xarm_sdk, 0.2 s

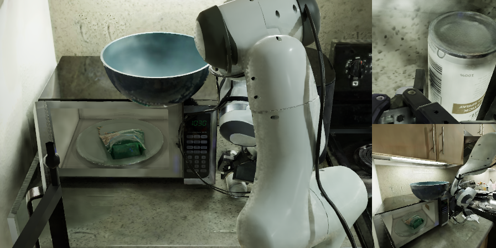R 520 32 34, 43 25 -87, 1 96 28, 69. Camera -675 237 928, 86 -5 -51, -5 -100 0
arm.set_servo_cartesian([519.9, 31.6, 34.3, 162.1, 24.0, 172.0])
arm.set_gripper_position(668)

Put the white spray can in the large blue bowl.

arm.set_servo_cartesian([526.8, 30.5, 24.0, 162.2, 24.0, 172.0])
arm.set_gripper_position(275)
